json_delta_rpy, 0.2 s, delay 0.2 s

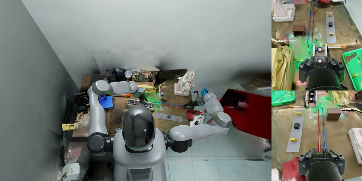R 416 -459 33, 13 55 -83, 97 -25 -1, 20. L 466 -108 88, -10 -46 -88, -97 22 -1, 35. Camera -193 9 1502, 49 -1 -87, -6 -100 -2

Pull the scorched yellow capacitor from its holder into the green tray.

{"right": {"position": {"x": 0.6, "y": 0.5, "z": -0.3}}, "left": {"position": {"x": 7.8, "y": 28.5, "z": 0.8}, "rotation": {"roll": 4.6, "pitch": -1.2, "yaw": -0.4}, "grip": 0.35}}
